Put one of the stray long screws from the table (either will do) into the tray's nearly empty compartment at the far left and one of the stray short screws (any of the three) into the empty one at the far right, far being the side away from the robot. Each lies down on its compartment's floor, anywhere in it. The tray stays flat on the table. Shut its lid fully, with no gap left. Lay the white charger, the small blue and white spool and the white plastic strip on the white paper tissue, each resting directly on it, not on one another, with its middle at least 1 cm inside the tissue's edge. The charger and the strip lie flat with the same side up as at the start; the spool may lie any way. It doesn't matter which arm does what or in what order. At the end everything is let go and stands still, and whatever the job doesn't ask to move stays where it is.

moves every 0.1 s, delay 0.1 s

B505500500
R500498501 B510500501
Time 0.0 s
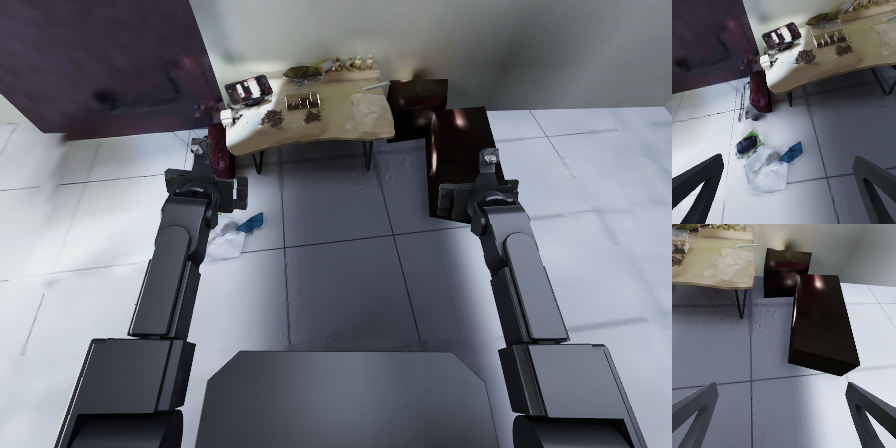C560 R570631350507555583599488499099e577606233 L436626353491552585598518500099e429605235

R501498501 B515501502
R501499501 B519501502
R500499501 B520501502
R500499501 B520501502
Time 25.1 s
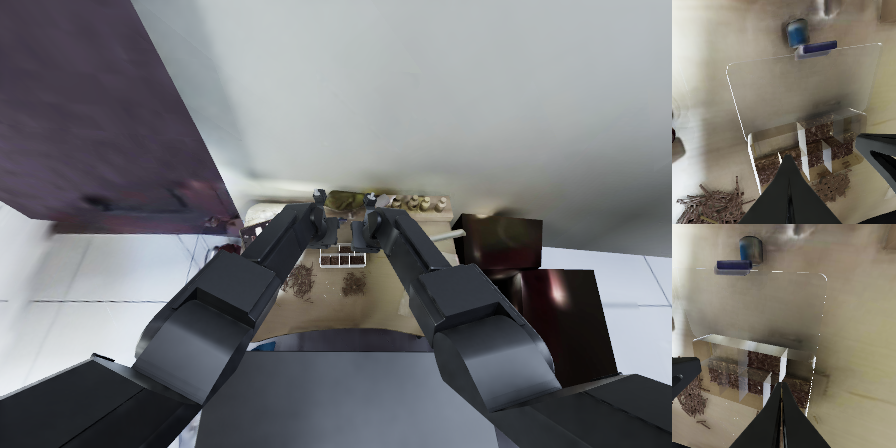C560 R516678331469595510595530508001e558602260 L498677333531594510595470488000e450600264

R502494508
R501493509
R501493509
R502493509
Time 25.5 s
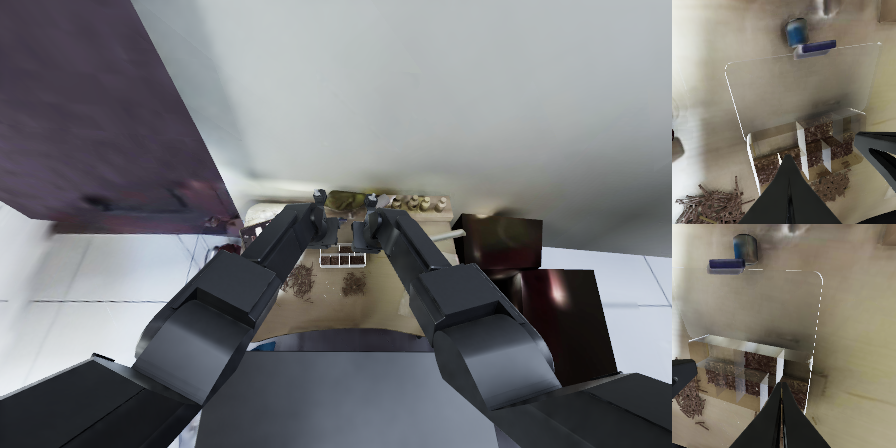C560 R516679332469594510595530507001e558602260 L498677333532594510594470488000e450600264

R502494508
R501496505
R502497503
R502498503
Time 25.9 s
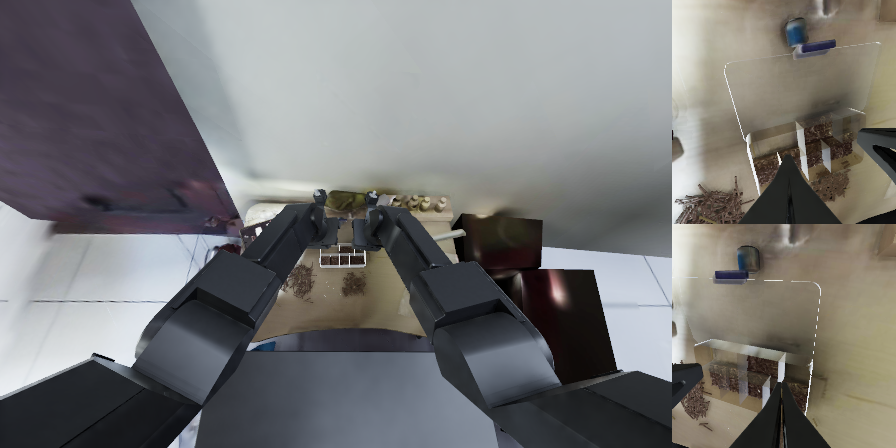C560 R516678333468594511595531507001e558602260 L498677333532594510594470488000e450600264

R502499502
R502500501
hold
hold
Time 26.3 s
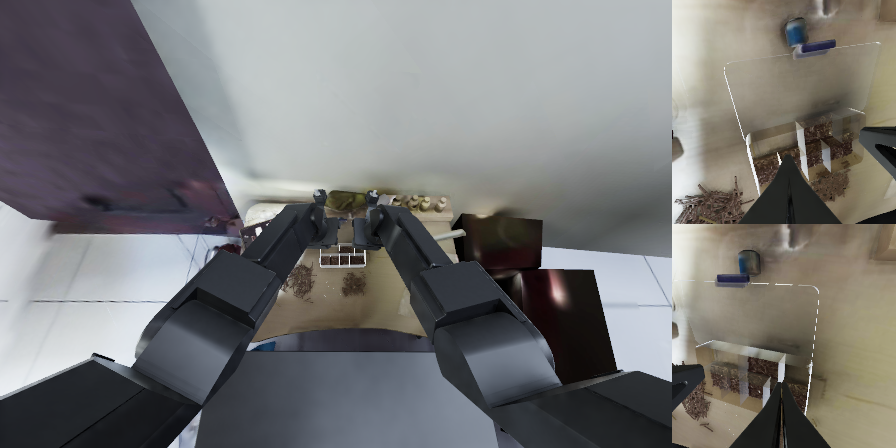C560 R516677333468594512595531507001e558602261 L498677333532594510594470488000e450600264

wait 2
R500506499 L492500493498493502514
R500512499500501499499 L485499487496486505506
R501517496 L486496483496484505506
R499519492 L485497482496484506500
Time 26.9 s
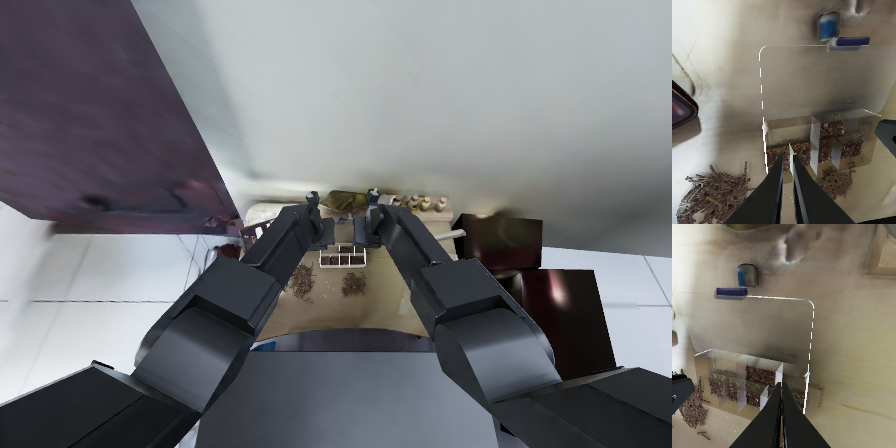C560 R517679335469594515595531507001e559601262 L493677330525596509597475503006e450601261

R497513491 L485495486497484506505
R496507493 L488493488498485505500
R496507492498500501514 L491494486497485505505
R496507491498500501509 L490495484496484505500
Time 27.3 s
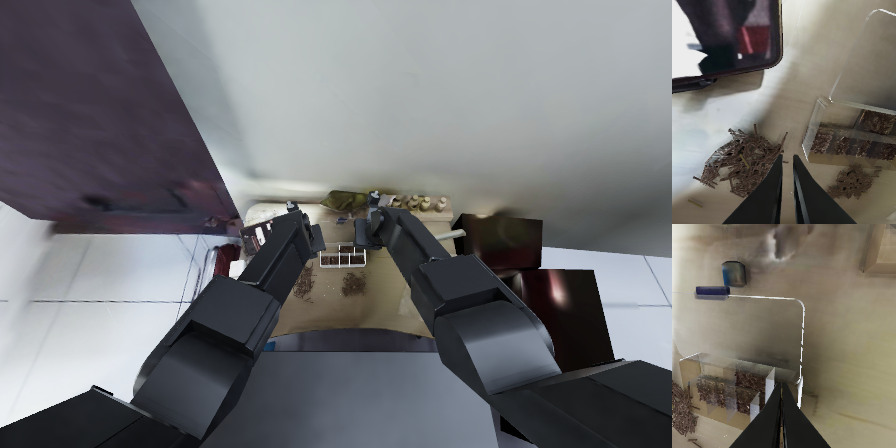C560 R517681336469594514595530507002e559600264 L484677324512599506595487528009e451604254

R496507491497500500505 L490496485496484505505
R498508490497500499500e503499502 L489496486497484506500e502502494
R498507491e504499503 L492504489498488504500e501501497
R501507492499497498500 L495511491499494502500
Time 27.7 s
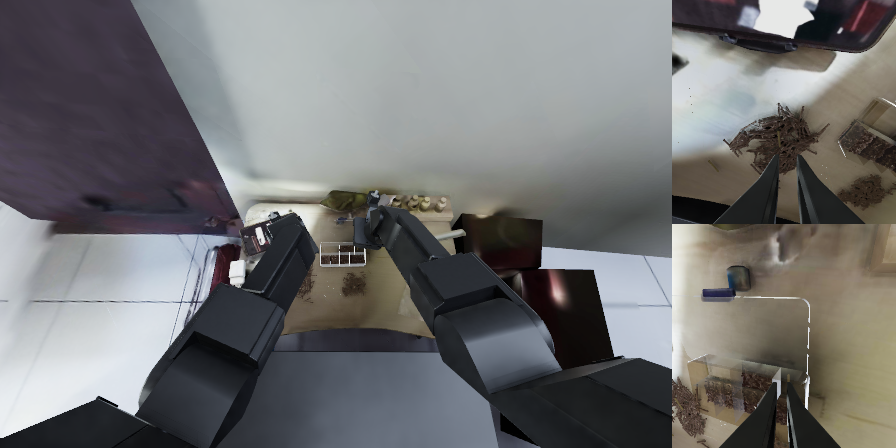C560 R516681336468593514595532505007e559600264 L478676318502600502586498551013e452606251

R502496494 L495510491498496501500
R502487494 L499507491497498500500
R500487498 L503503494
R498480507504500501500 L503503495
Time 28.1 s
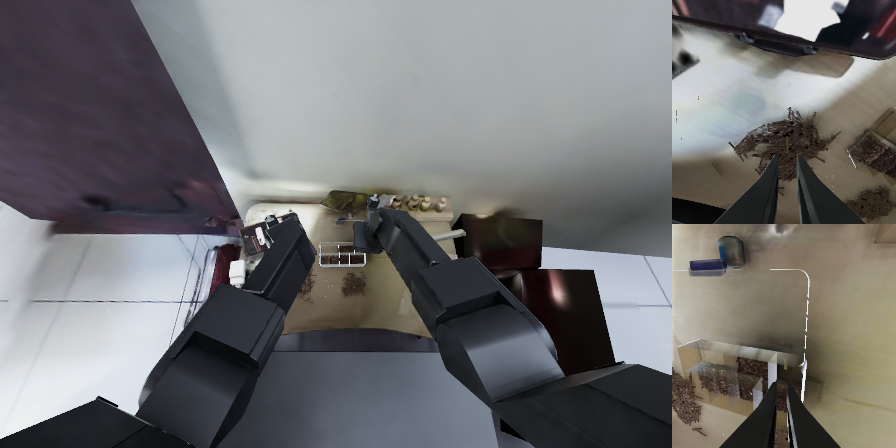C560 R517680332469595510595530505007e560601262 L476678317499600501584500554013e453606251

R498477509503500501500 L503503495
R497478508504500501500e510501498 L503502496
R497486505503500501500e510500500 L503502496e496499502
R497488503503498501500 L502502497e494499503
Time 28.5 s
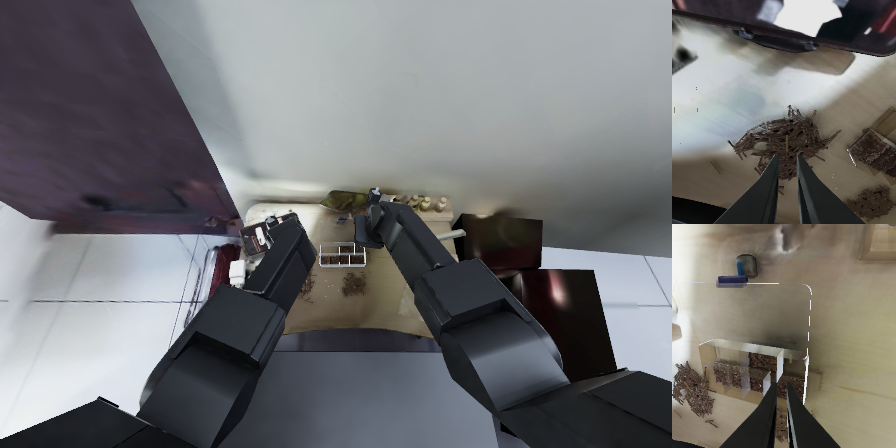C560 R518675334470595512595530505007e561602261 L478678316502600500583499556013e453606251

R496488501 L496500501
R494486502 L492500502
R495486502 L493500502
R496486502 L495499502
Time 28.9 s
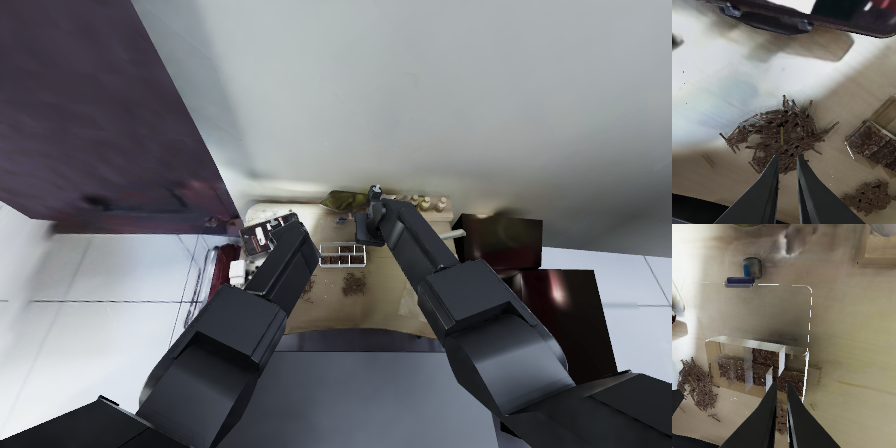C560 R517672333470595511595530505007e562602260 L478679315501600500584500555013e452605252

R496487502 L498500501
R496490502
R496493502e506499502 L502500499
R496495501e506499502
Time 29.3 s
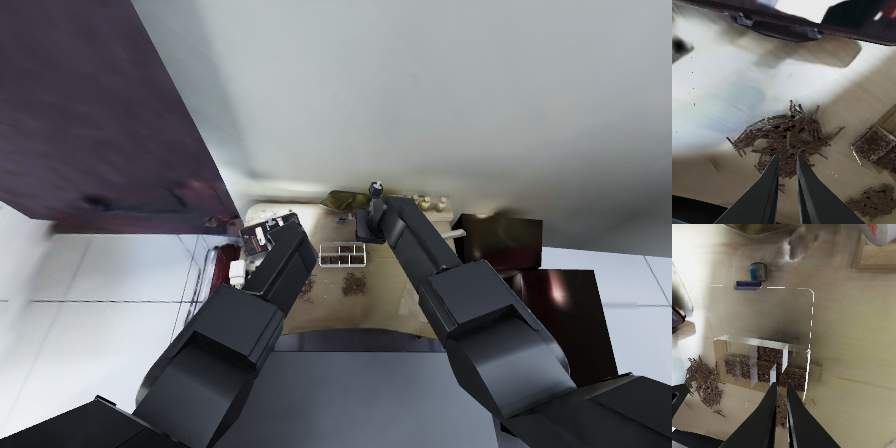C560 R517670334469595512595530505007e563602259 L477679315500600500584500554013e452605252

R496494502
R495493503
R494493503
R496495502
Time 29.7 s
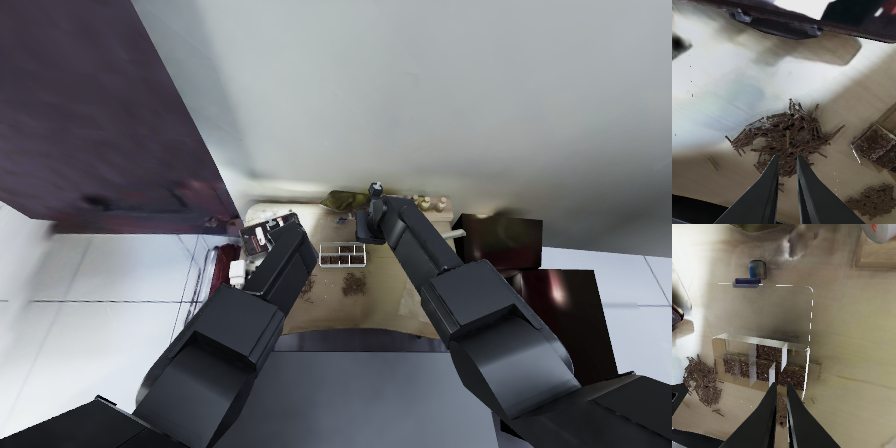C560 R517669334469594512595530506007e564602260 L478679315500600500584500555013e452605252

R498497501
hold
hold
hold
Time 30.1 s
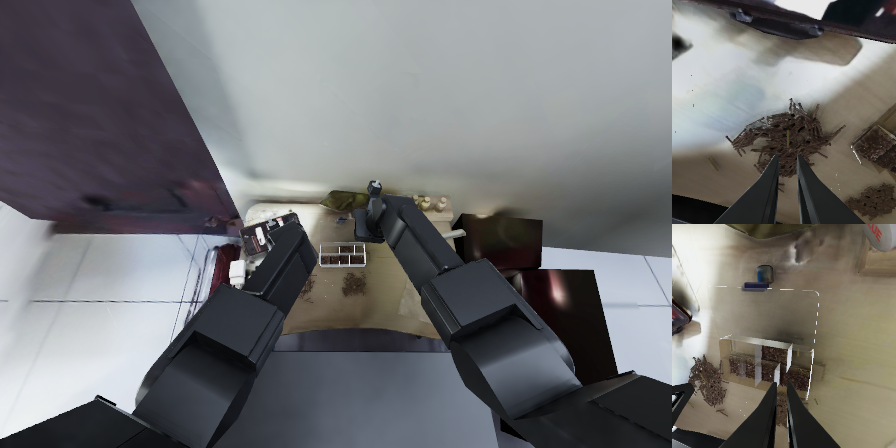C560 R517669334469594513595531506007e564602260 L478679315500600500584500555013e452605252

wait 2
L500506500
L500510500
L500513497499499500500
L502509498
L503507500
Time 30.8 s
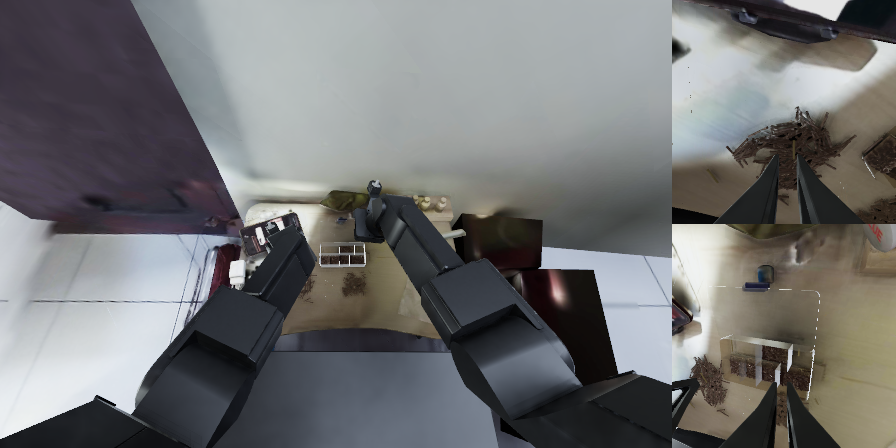C560 R516668334469594513595531506007e564602260 L476682315499600501584501555013e452605252

L506506502
L507507501
L509507500
L510506499e503497508
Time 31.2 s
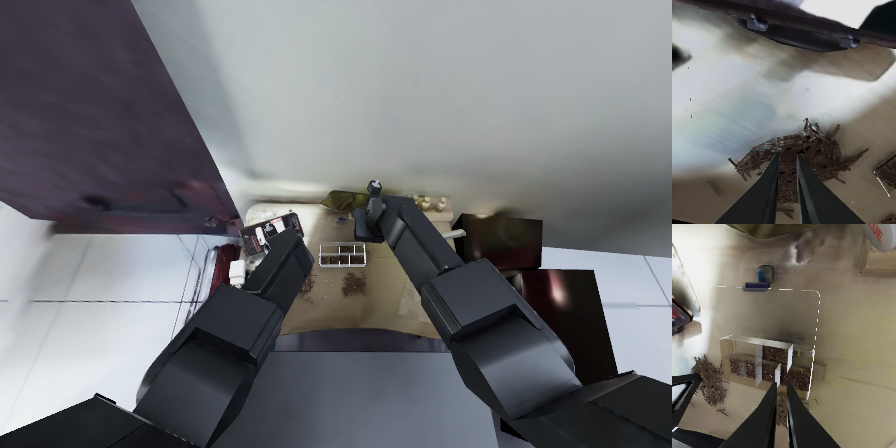C560 R516668334469594513595531506007e564602260 L475685315498600501584501555013e452605252

L509503500e502498507
L502503499
L500502499
L500502498
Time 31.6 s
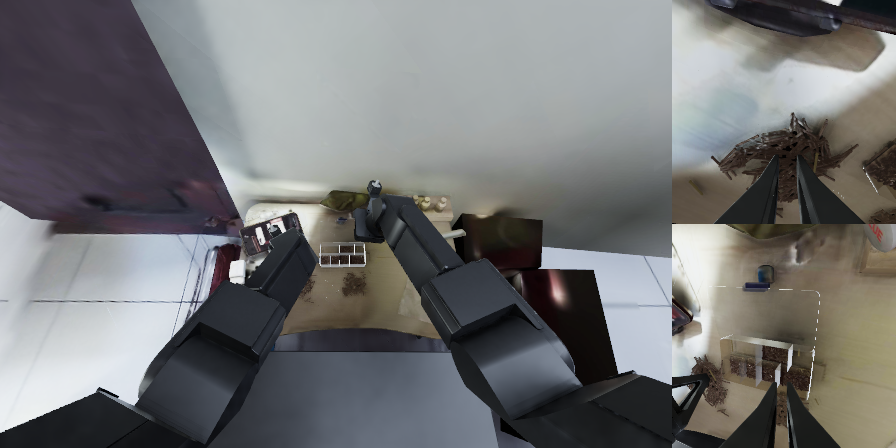C560 R516668334469594513595531506007e564602260 L478685315502600500583498555013e452605254

L500502498
L500502499
L501502498
L500502498
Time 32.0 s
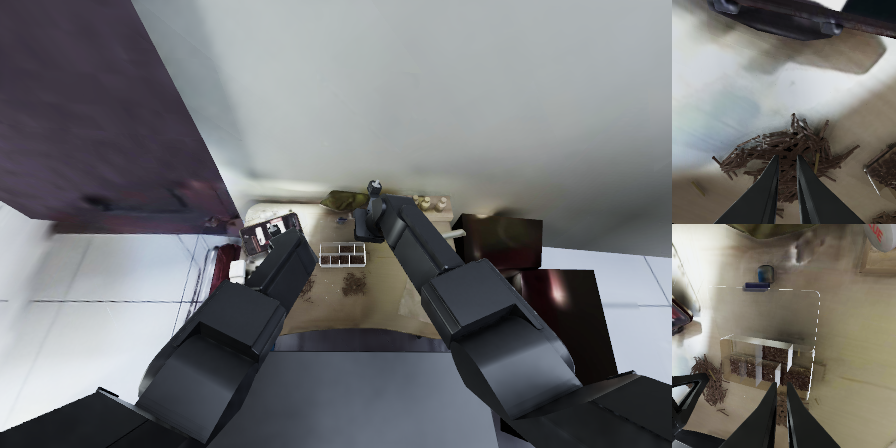C560 R516668334469594513595531506007e564602260 L477686315500600500583499555013e452605254

L500502498
hold
hold
hold
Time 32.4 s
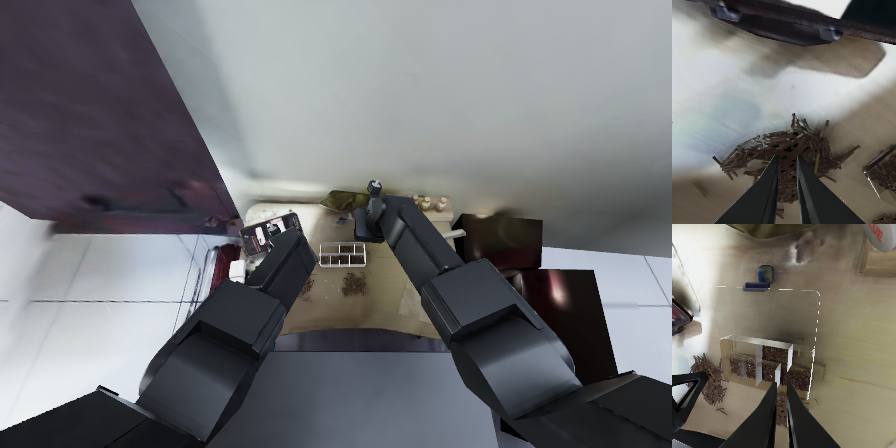C560 R516668334469594513595531506007e564602260 L477686316500600500583500555013e452604254

hold
L501495499
L501489499
L507489504
L513490511503501499500
L514492512
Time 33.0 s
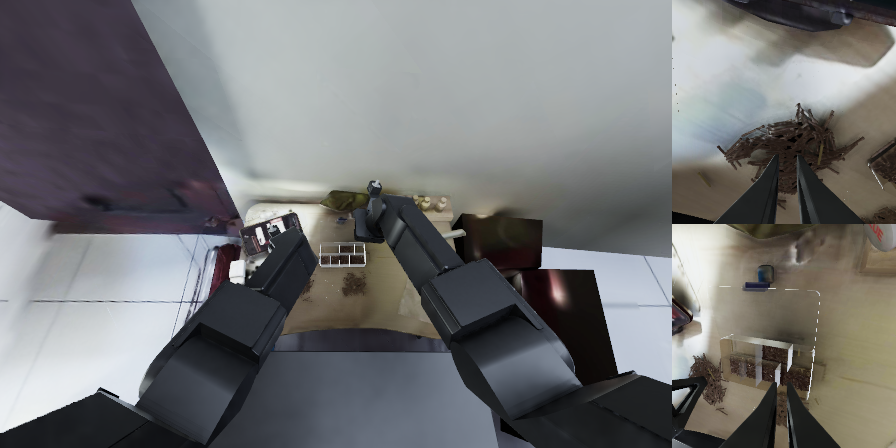C560 R516668334469594513595531506007e564602260 L477685314500600498583501556014e453605254

L518493512
L517494511502502499500
L511495509
L505496505e497497507
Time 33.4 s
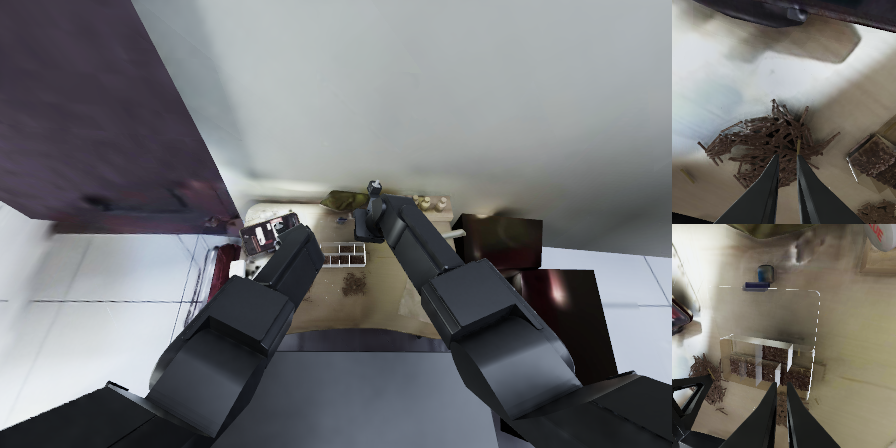C560 R516668334469594513595531506007e564602260 L481684316500600499583501556014e455604256

L504499505e497497507
L502500507
L497500507
L499502505
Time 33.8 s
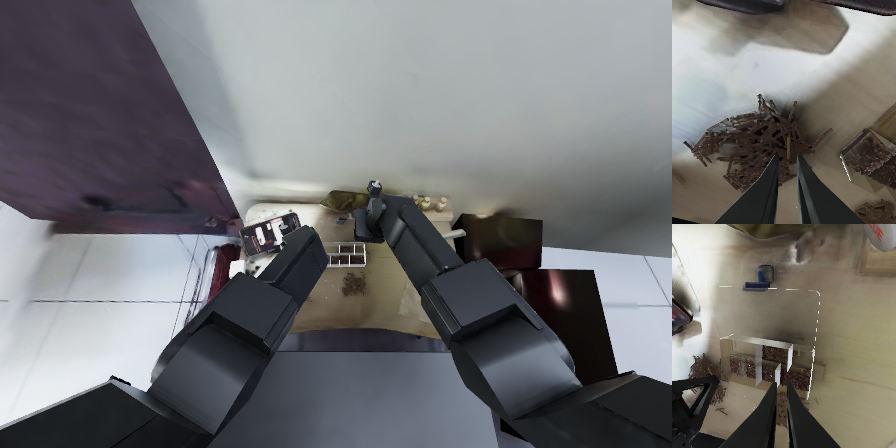C560 R516668334469594513595531506007e564602260 L483685316499600499584501554014e455603258

L500503506
L500503503
L500502498
L502501497
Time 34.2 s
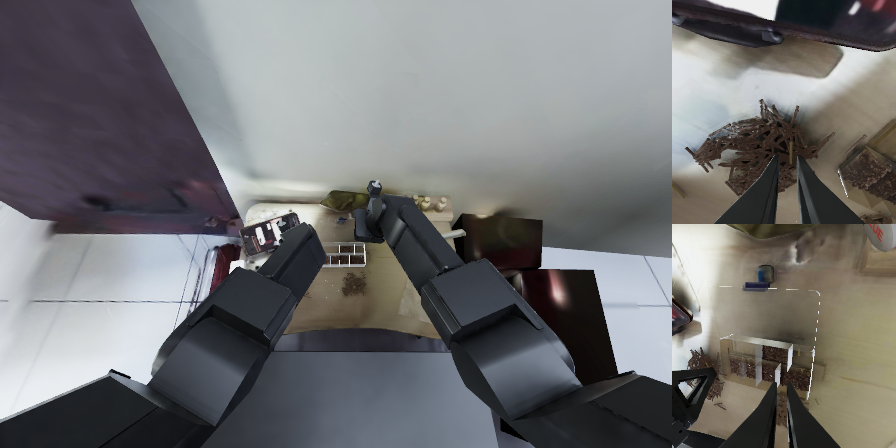C560 R516668334469594513595531506007e564602260 L481685319498600501584501554014e455603259

L503501497
L503501497
L503501497
L502501498
L502501498
L502501498
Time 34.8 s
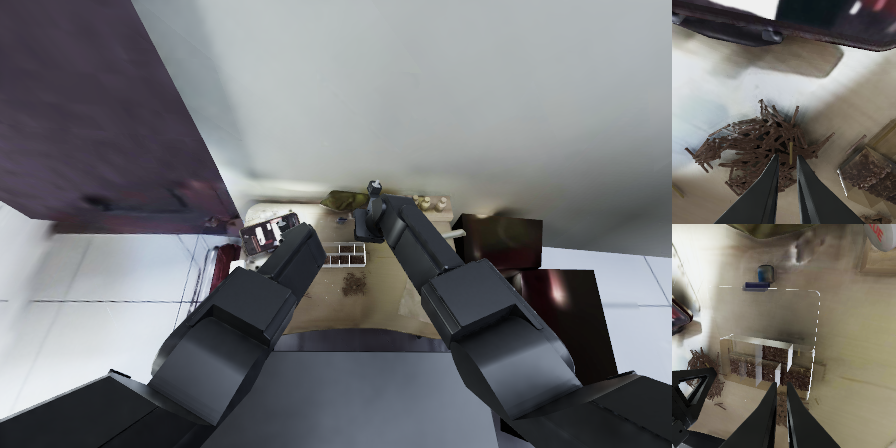C560 R516668334469594513595531506007e564602260 L482686319499600501584500554014e455603259

L501501498
L501501498
L501501498
L501501498
L501501498
L501501498
L501501498
L501501498
L501501498499500499486
L501501497499500499486
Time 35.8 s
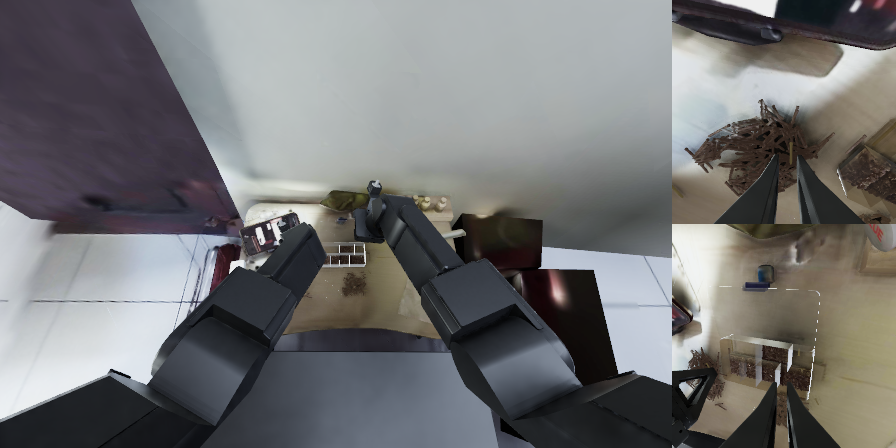C560 R516668334469594513595531506007e564602260 L482685319500600501584500554004e455603259

L500501498
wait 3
L500501495
L501501492
L502500490
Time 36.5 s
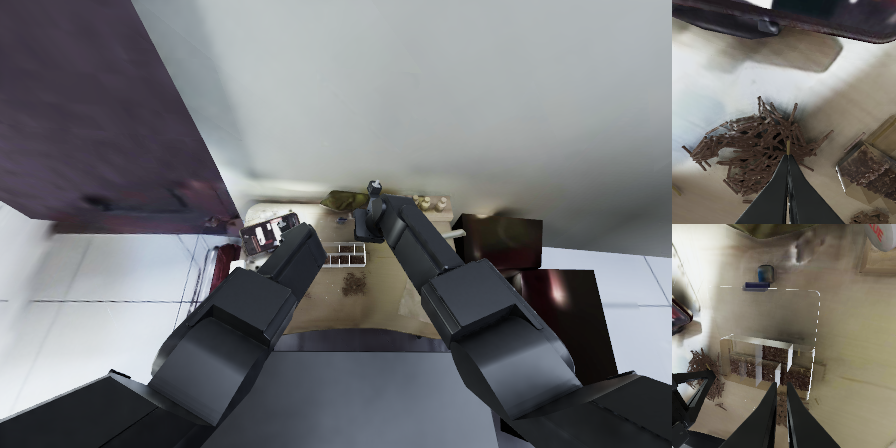C560 R516668334469594513595531506007e564602260 L483685318501600500584499555000e455603258

L502499490
L501496493
L500493497
L497483503502501502500e488500500
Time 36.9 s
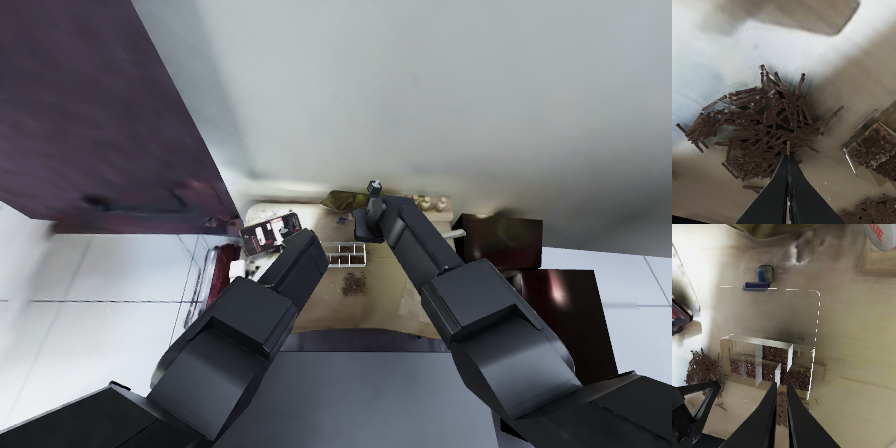C560 R516668334469594513595531506007e564602260 L485685313502600497583500555000e454604256

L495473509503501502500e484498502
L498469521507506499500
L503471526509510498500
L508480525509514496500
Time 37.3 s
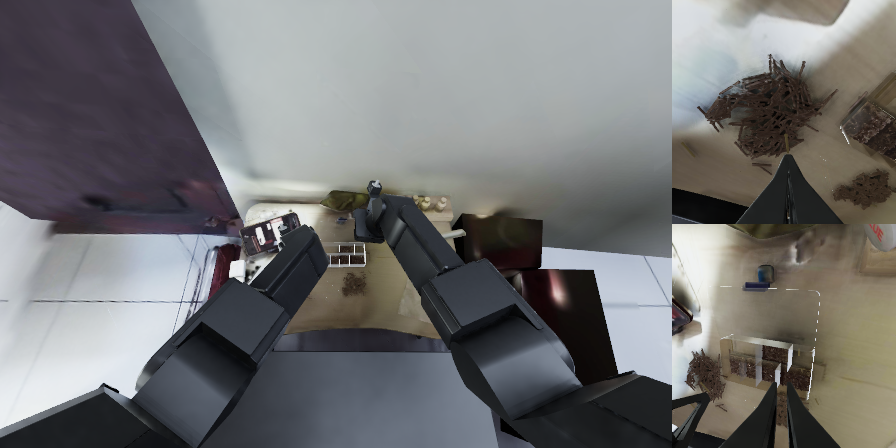C560 R516668334469594513595531506007e564602260 L485678313504600498586498551000e451604255

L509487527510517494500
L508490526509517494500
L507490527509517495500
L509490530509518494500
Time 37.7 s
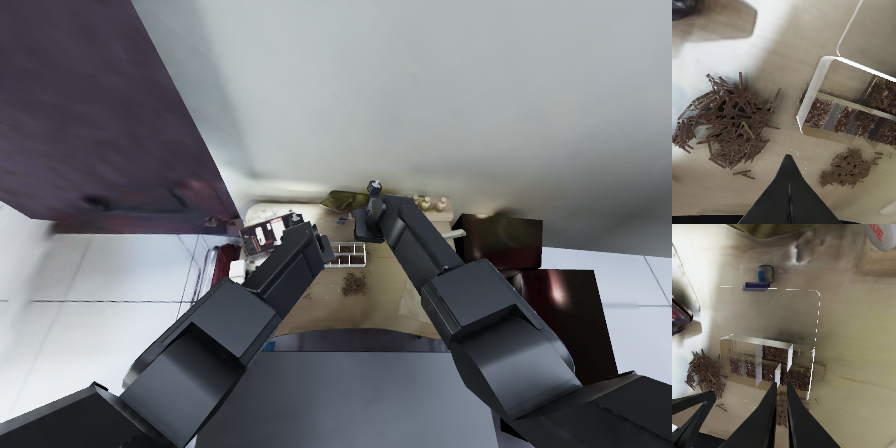C560 R516668334469594513595531506007e564602260 L492677319516599505595484526000e447603257

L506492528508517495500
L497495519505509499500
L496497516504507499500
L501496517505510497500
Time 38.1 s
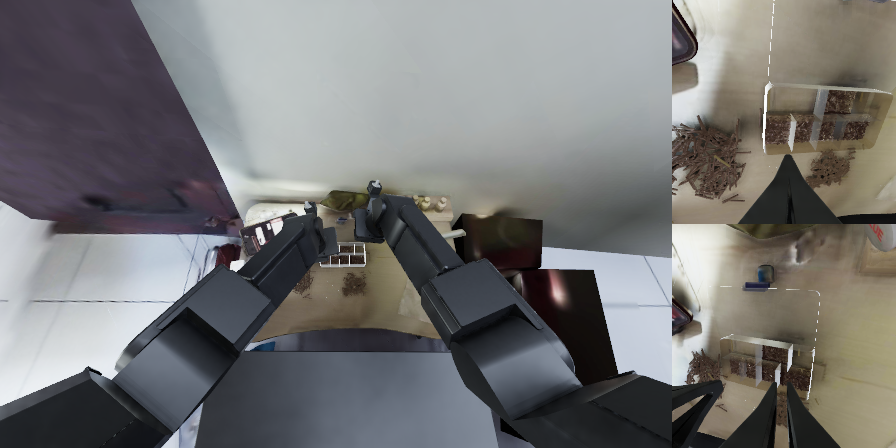C560 R516668334469594513595531506007e564602260 L496676324525596508596474507000e445601261

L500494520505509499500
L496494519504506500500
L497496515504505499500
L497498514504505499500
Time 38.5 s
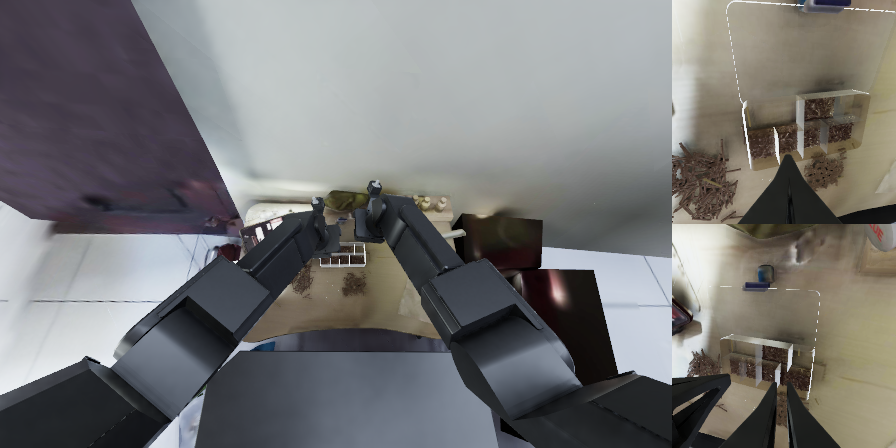C560 R516668334469594513595531506007e564602260 L499676327530595509596471497000e445600264

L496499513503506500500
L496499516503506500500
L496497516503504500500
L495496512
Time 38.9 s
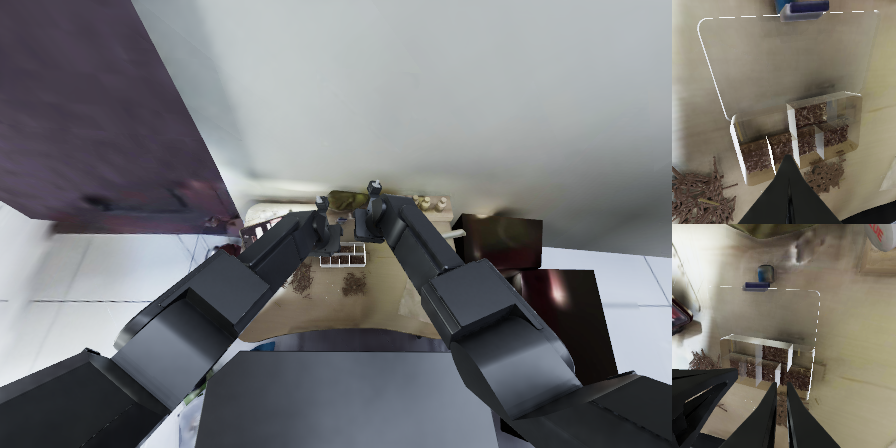C560 R516668334469594513595531506007e564602260 L500677329533594509594468489000e445598266

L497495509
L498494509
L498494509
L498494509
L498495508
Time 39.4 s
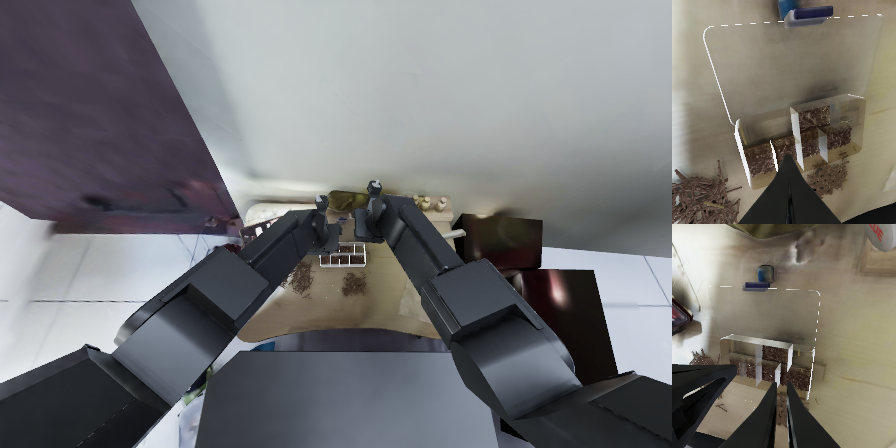C560 R516668334469594513595531506007e564602260 L499677329533594509594468488000e445598267

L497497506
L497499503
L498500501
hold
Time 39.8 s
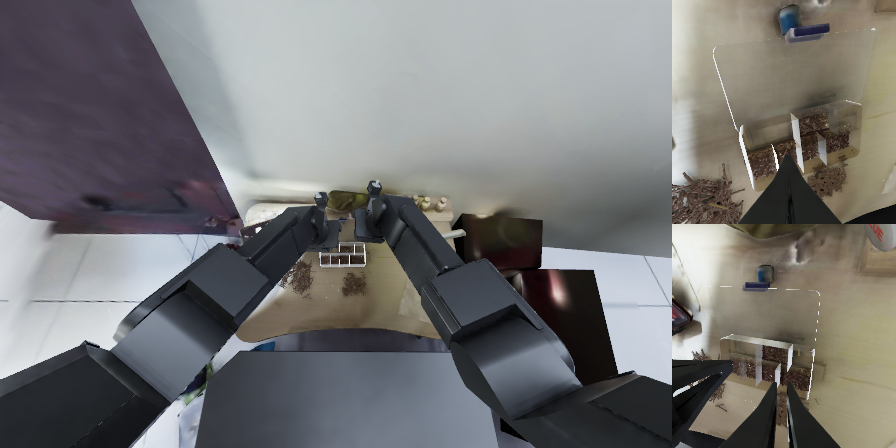C560 R516668334469594513595531506007e564602260 L499676331532594510594469487000e445597268

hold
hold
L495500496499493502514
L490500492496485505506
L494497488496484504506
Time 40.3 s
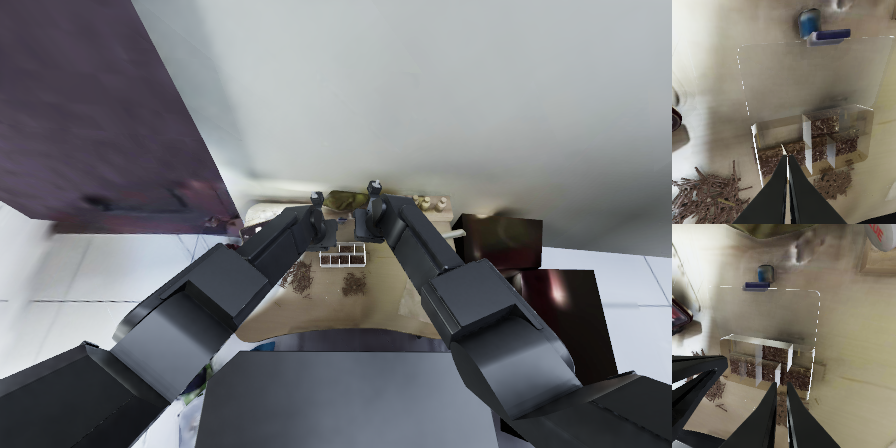C560 R516668334469594513595531506007e564602260 L496676331528595510596472496004e445598267

L497499485496484503500
L498498485496484502505
L501497487497484502500
L504496488497484502500
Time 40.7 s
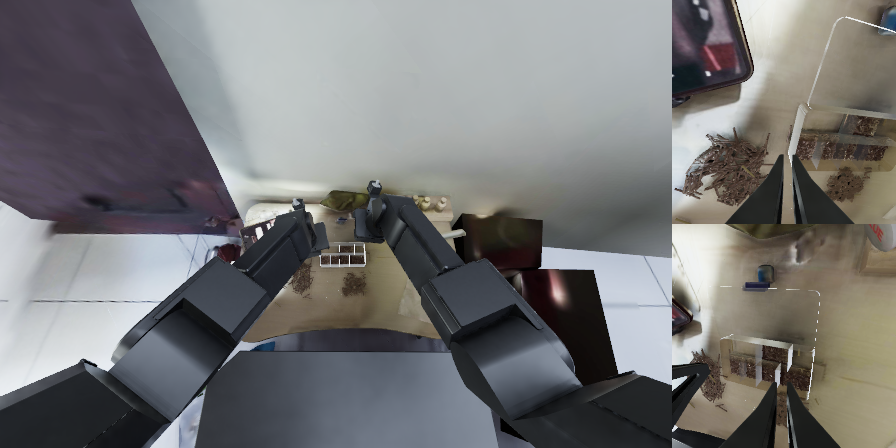C560 R516668334469594513595531506007e564602260 L487677326515598509595483526008e445601262

L505497487496484502500
L503497487496484503505
L501498487496484503505
L502499487496484502506
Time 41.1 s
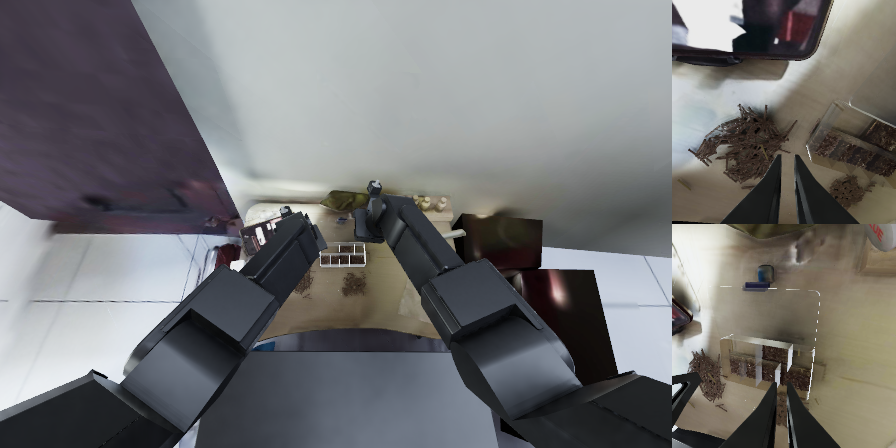C560 R516668334469594513595531506007e564602260 L484677322507600506588491546011e448602259

L501499486496484503500
L502503488496485502500
L504507489497487501500
L505516490497492500500
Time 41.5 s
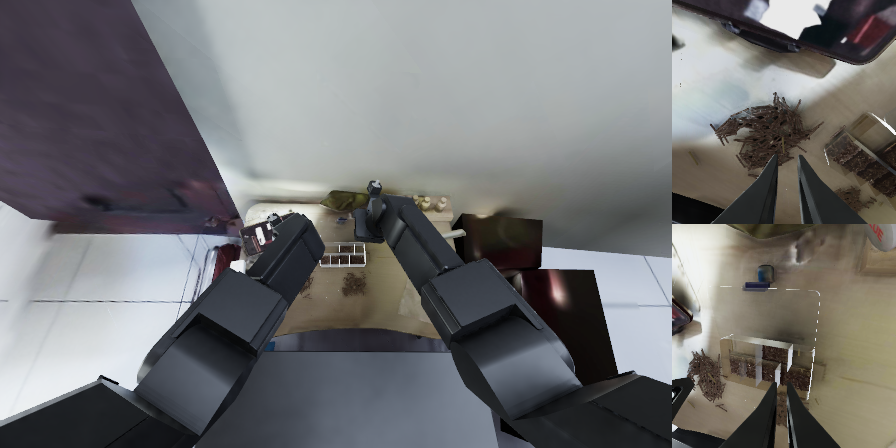C560 R516668334469594513595531506007e564602260 L480677319499600503574499567015e452603257

L507522490497498499500
L507518490496499498500
L507509492497499498500
L508502498
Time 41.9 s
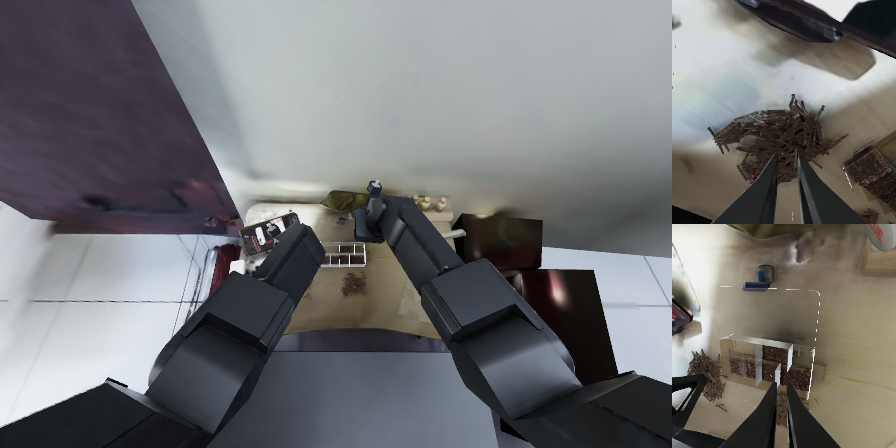C560 R516668334469594513595531506007e564602260 L479683316498600500573501568015e455604257

L510503499
L510506499
L511508496e503498505
L511507495e503498505
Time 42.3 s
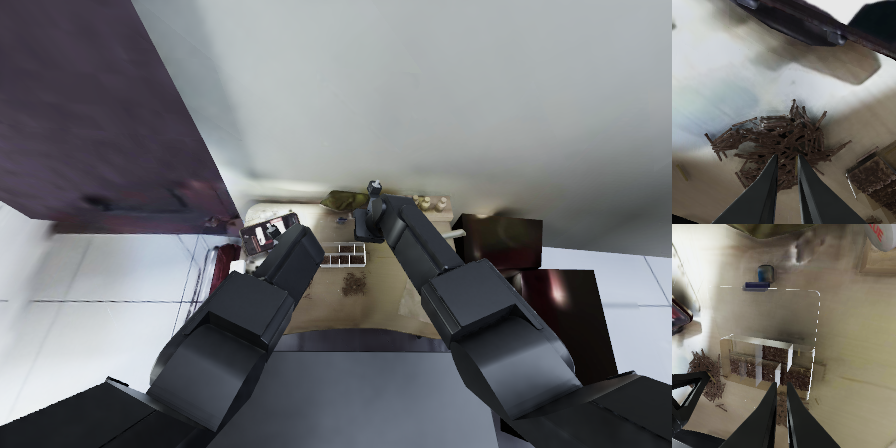C560 R516668334469594513595531506007e564602260 L481685316501600500572499569015e455603257

L504505496
L504506493
L504506490
L504505488
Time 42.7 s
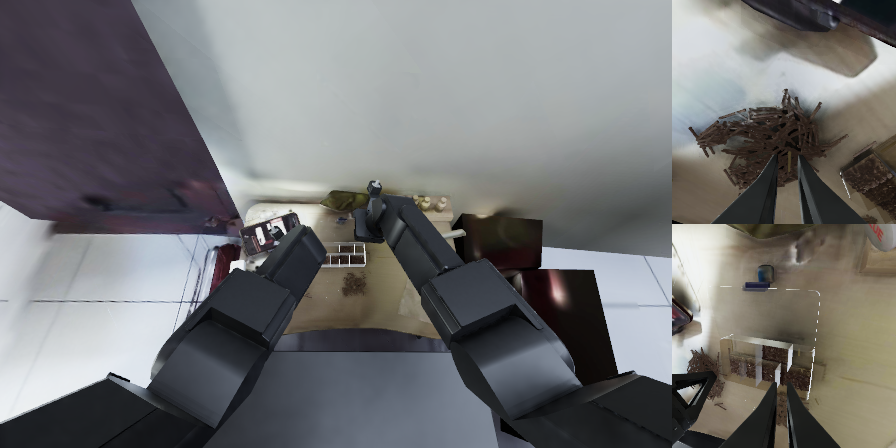C560 R516668334469594513595531506007e564602260 L481685317500600501573499569015e455603258

L505504487
L507504485
L507505486
L506505489
